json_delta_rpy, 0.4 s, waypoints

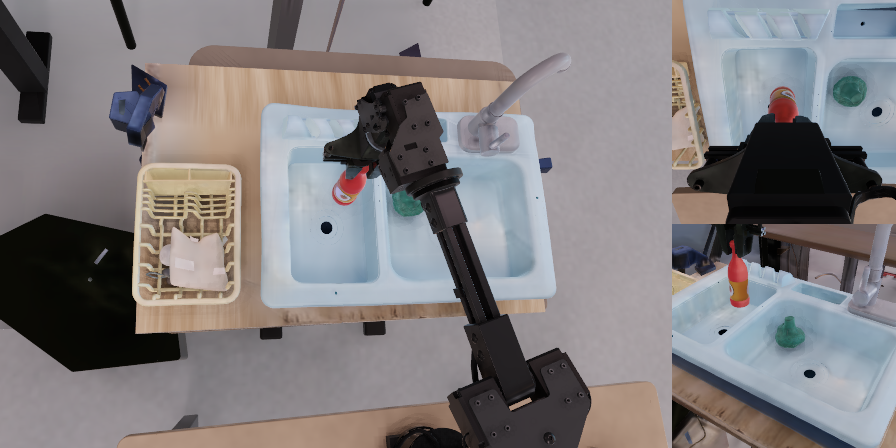R 358 96 147, -1 0 -100, -3 -100 0, 14. Camera 157 245 725, 22 -19 -96, -8 -98 18

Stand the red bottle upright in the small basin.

{"arm": {"position": {"x": 7.2, "y": 11.4, "z": -25.7}, "rotation": {"roll": -0.7, "pitch": -1.0, "yaw": 0.9}, "grip": 0.00}}
